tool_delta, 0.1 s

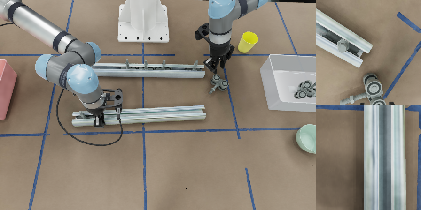R -184 790 306, 0 100 0, 8 0 -100, 54. L 297 704 506, 28 96 -9, 81 -18 56, 39. Camera 814, 5 91 42, 100 -5 0

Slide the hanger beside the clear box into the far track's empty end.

R500500500500500500460 L473466478484518549499
